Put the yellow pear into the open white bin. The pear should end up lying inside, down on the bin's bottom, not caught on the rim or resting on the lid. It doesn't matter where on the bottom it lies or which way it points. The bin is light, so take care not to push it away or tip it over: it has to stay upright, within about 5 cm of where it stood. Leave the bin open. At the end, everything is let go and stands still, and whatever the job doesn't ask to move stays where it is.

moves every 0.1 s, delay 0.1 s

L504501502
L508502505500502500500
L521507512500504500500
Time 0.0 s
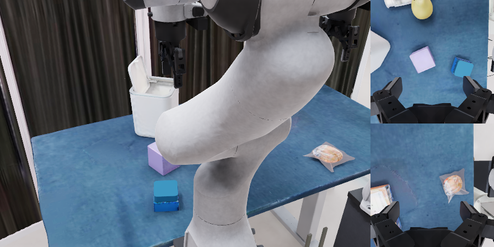C532 R609607514502600497533496406085e646519405 L491607472501600497535497406085e529520362

L533511519501506500500
L551520529501508500500
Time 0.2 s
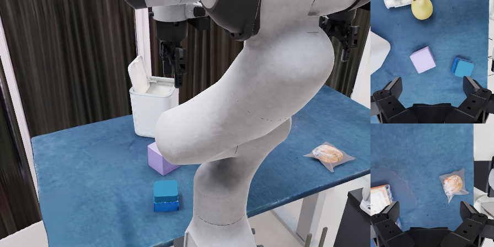C532 R609607514502600497533496406085e646519405 L493607474500600498532498405085e529520363

L563529535500508499500
L568540537500509499490
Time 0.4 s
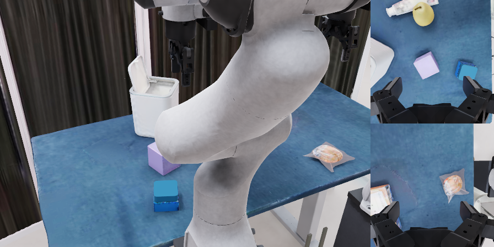C532 R609607514502600497533496406085e646519405 L501609478499600499527500404085e528519365

L569548537499509498490
L562557534499509498484
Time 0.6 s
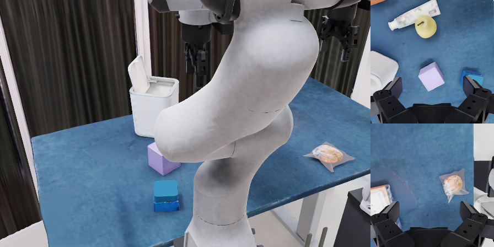C532 R609607514502600497533496406085e646519405 L511614484498600500521501402076e527517370

L556563530498509497493
L543565522498508497488
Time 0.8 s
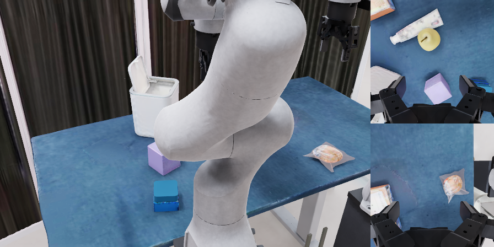C532 R609607514502600497533496406085e646519405 L519621489498600501515501401069e525515377

L534564516498508497494
L523556509499506497491
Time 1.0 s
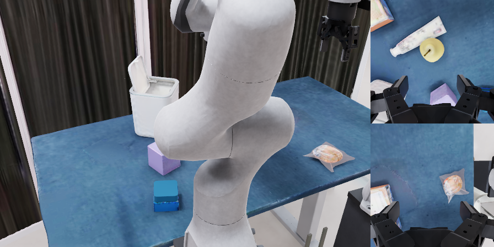C532 R609607514502600497533496406085e646519405 L524630492498600500511501401063e524513386

L517548504499505498500
L511535501500504498500
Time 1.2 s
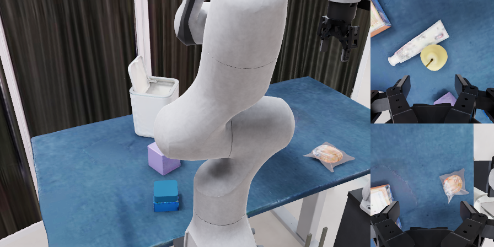C532 R609607514502600497533496406085e646519405 L526638493499600500508500400060e523512393

L508525499500503499500
L506515498
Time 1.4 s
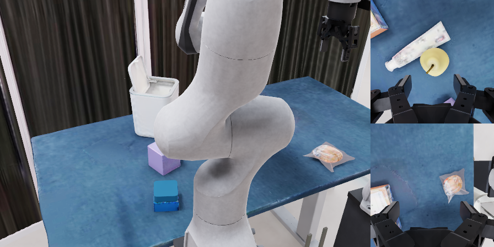C532 R609607514502600497533496406085e646519405 L526641494500600500508500400060e523512396

L505509498
L505506498
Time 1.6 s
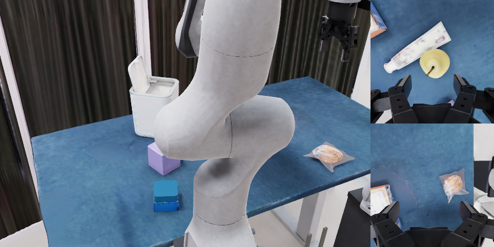C532 R609607514502600497533496406085e646519405 L527643494500600500507500400060e522512398

L505505497
L505505497
L505505497
L504505497
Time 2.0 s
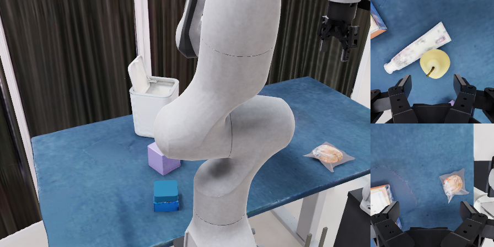C532 R609607514502600497533496406085e646519405 L527643494500600500507500400060e522512398

L503504498
L502503499
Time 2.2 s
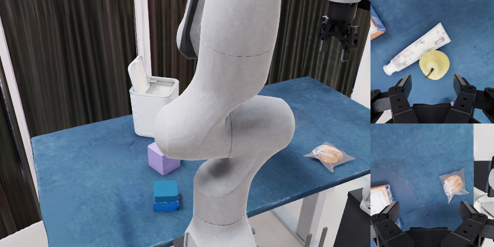C532 R609607514502600497533496406085e646519405 L527644493500600500506500400060e523512398

hold
hold
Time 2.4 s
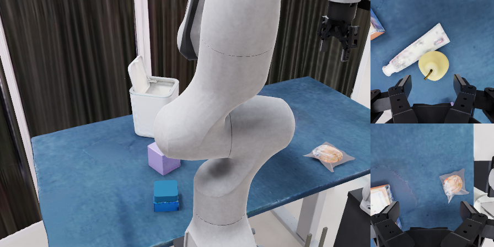C532 R609607514502600497533496406085e646519405 L528644493500600500506500400060e523512398

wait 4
L500503501
L500507501
L500516501
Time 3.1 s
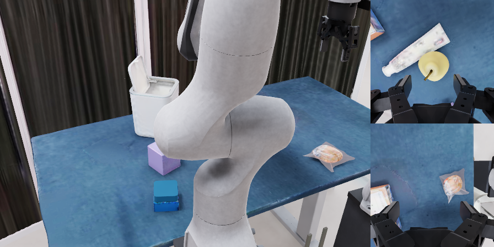C532 R609607514502600497533496406085e646519405 L528645493500600500506500400060e522512399

L500525500
L500529499
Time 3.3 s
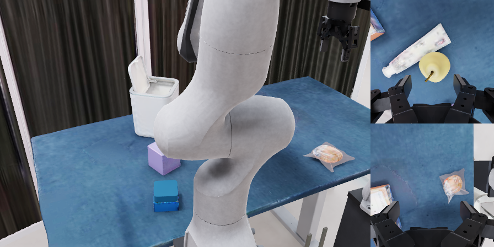C532 R609607514502600497533496406085e646519405 L528647493500600501506501400060e522512401

L500530499
L499526499
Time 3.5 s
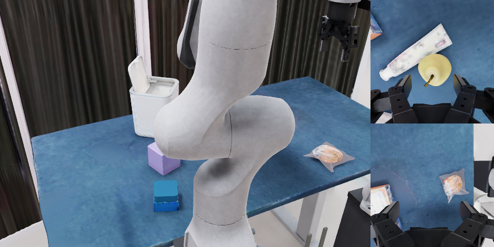C532 R609607514502600497533496406085e646519405 L529652493501600500506500400060e522512405

L498521500
L496514500
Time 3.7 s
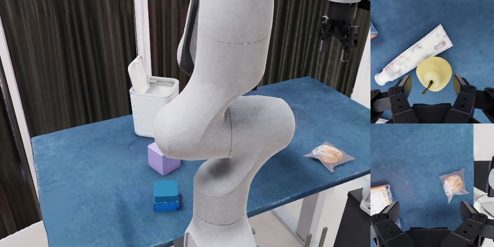C532 R609607514502600497533496406085e646519405 L529655493502600500505500400060e521513408

L496509500
L495504501
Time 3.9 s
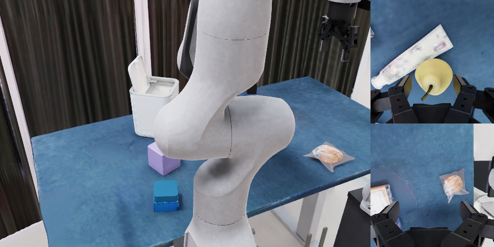C532 R609607514502600497533496406085e646519405 L529657493502600500505499400060e521513411

L495501501
L494499501
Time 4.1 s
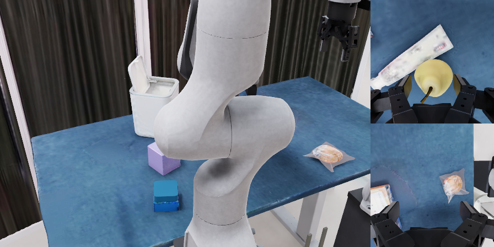C532 R609607514502600497533496406085e646519405 L529658493502600500505499400060e521513412

L494499501
L494499501
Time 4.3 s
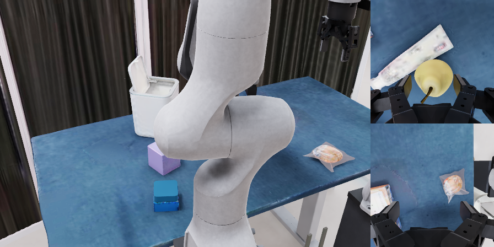C532 R609607514502600497533496406085e646519405 L529658493502600500505499400060e521513412

L495499501
L497499500
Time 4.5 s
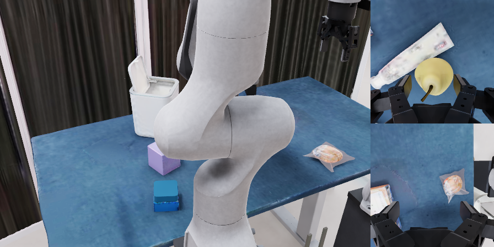C532 R609607514502600497533496406085e646519405 L528658493501600500505500400060e521513412

hold
hold
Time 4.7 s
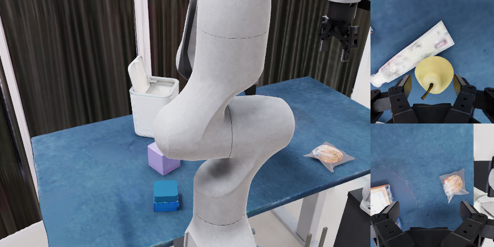C532 R609607514502600497533496406085e646519405 L528658493500600500506500400060e521513412

hold
hold
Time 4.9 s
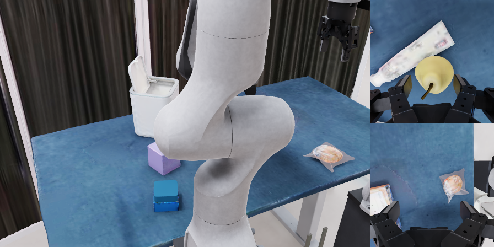C532 R609607514502600497533496406085e646519405 L528658493500600500506500400060e521513412

L500499500500500500460
L500499500500500500460
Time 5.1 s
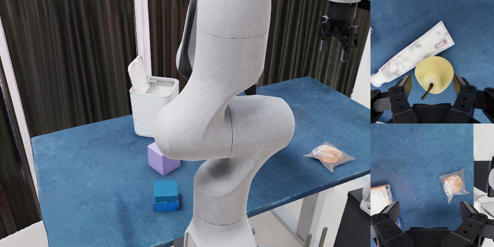C532 R609607514502600497533496406085e646519405 L528658493500600500506500400059e521513412

L500499500500500500460
L500499500500500500460
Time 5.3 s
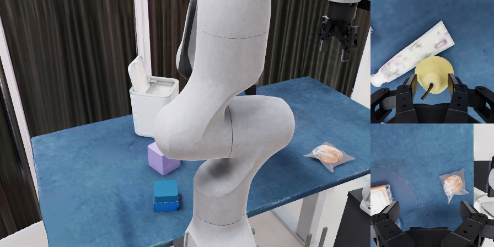C532 R609607514502600497533496406085e646519405 L528658493500600500506500400030e521513412

L500499500500500500470
L500499500500500500472
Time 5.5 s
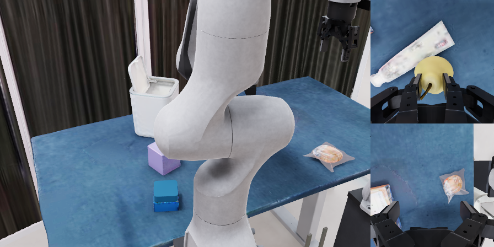C532 R609607514502600497533496406085e646519405 L528658493500600500506500400029e521513412

L500499500500500500472
L500499500500500500472
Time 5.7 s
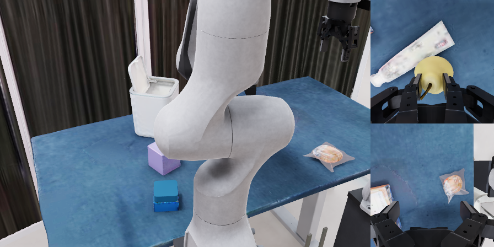C532 R609607514502600497533496406085e646519405 L528658493500600500506500400029e521513412

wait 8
L500494500
L500490500
L500477500
L500465499
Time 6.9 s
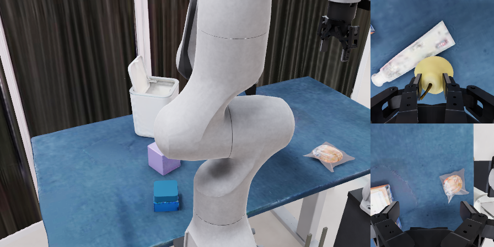C532 R609607514502600497533496406085e646519405 L528657494500600500506500400029e521513410

L499447499499502500490
L499433499500504499490
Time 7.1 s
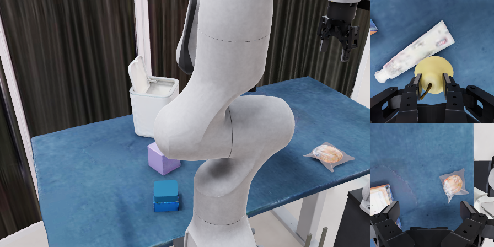C532 R609607514502600497533496406085e646519405 L527653494499600500506500400029e521513407

L496420502500506498490
L493413504501507497490
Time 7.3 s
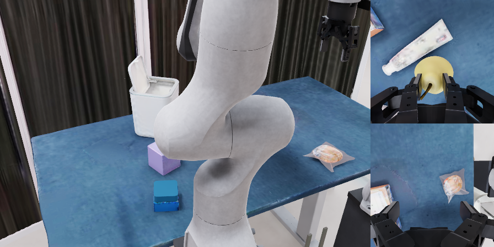C532 R609607514502600497533496406085e646519405 L526641495496600499504499400029e523512397

L484415511500508496490
L477421517500509495490
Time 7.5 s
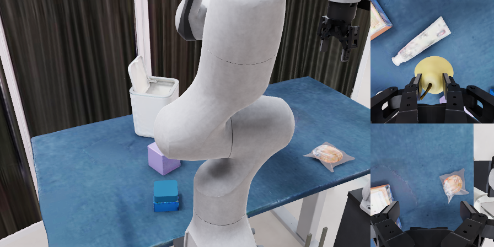C532 R609607514502600497533496406085e646519405 L523627496495600500501500400029e523512389

L465436527499511495490
L454450536498511495490
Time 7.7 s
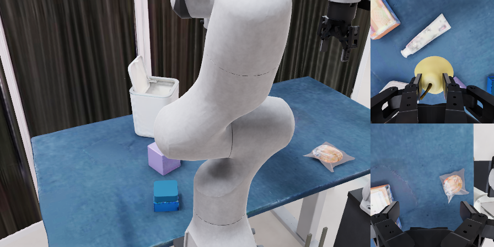C532 R609607514502600497533496406085e646519405 L518614499497600502497502400028e523513385

L443468543498512496490
L435481549497512497490
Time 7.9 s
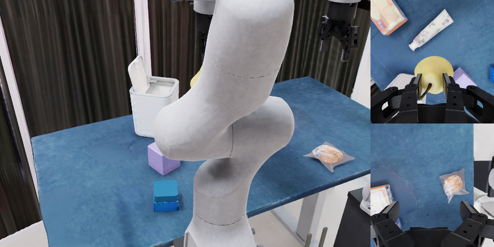C532 R609607514502600497533496406085e646519405 L510606504498600504492503400028e522513386

L436495552496512498490
L438505553495511498490
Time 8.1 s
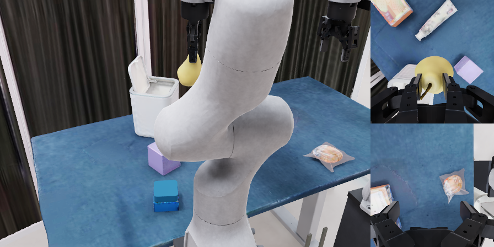C532 R609607514502600497533496406085e646519405 L503603508499600504489504401028e521512390

L446511549495511499490
L453513545495510499490
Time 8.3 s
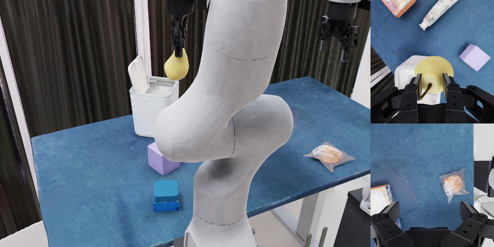C532 R609607514502600497533496406085e646519405 L491602516499600504484504401028e517512399

L462513537495509499490
L468512530496507499490
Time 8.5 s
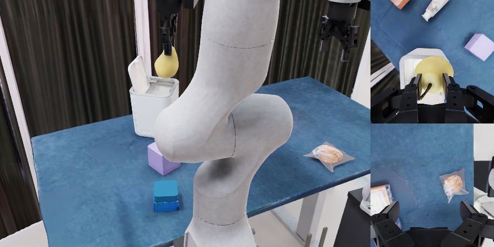C532 R609607514502600497533496406085e646519405 L485604522499600503481502402028e515513407

L477510522497506499490
L483509516497505499490
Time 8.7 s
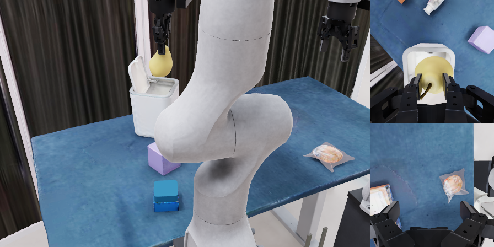C532 R609607514502600497533496406085e646519405 L482604525499600502479502402028e514513410

L490507510497504499490
L494506506497504499490
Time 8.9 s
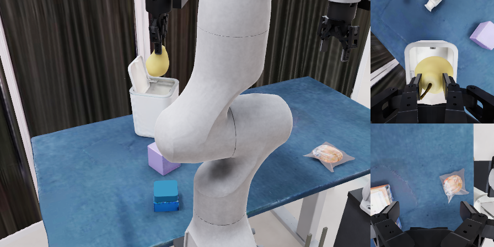C532 R609607514502600497533496406085e646519405 L480605527499600502479502402028e513514413

L496506504498503499490
L496506503498503499490
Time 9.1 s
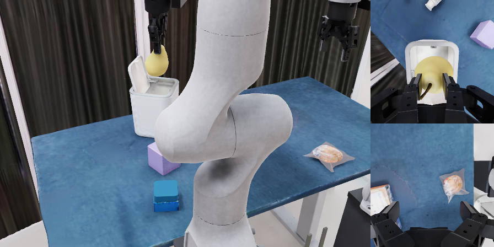C532 R609607514502600497533496406085e646519405 L480605527499600502479502402028e512514413

L496507503498503499490
L496507503498503499490
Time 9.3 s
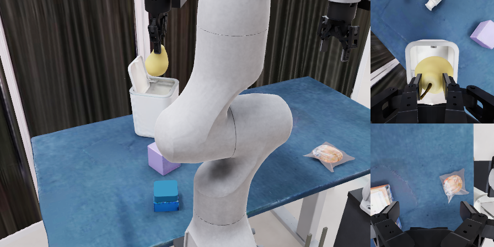C532 R609607514502600497533496406085e646519405 L480605527499600502478501402028e512514414

L497506503498503499490
L498505504
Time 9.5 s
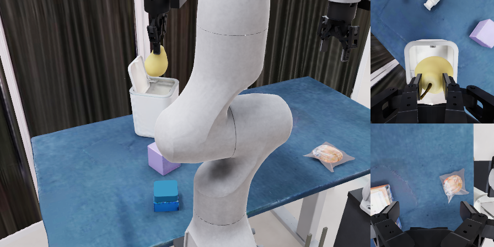C532 R609607514502600497533496406085e646519405 L479606527500600501477501403028e512514415

L500503503
L501501502
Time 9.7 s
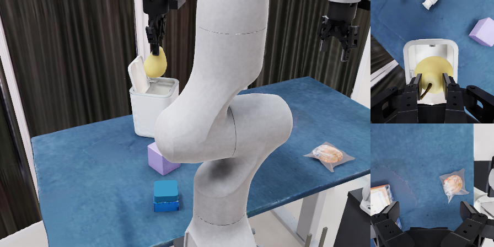C532 R609607514502600497533496406085e646519405 L478607528500600500476500403028e512514416

L502499501
L503498500
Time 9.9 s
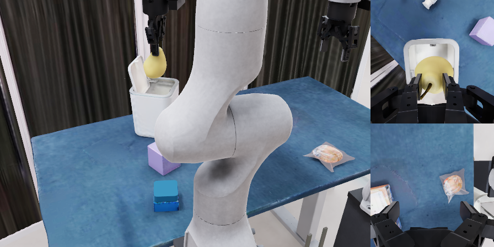C532 R609607514502600497533496406085e646519405 L478607528500600500476500403028e511515416

L503498499
L503499499
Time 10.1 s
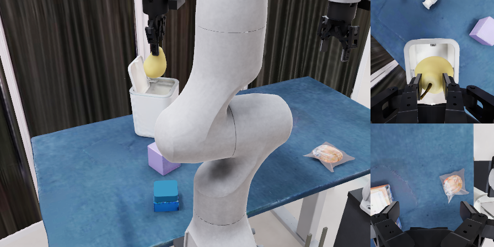C532 R609607514502600497533496406085e646519405 L478607528500600500475500403028e511515417

L502499498
L501499498
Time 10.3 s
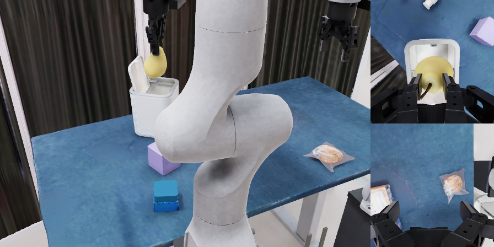C532 R609607514502600497533496406085e646519405 L478607528500600500475500403028e511515417

L501499498
L501499498
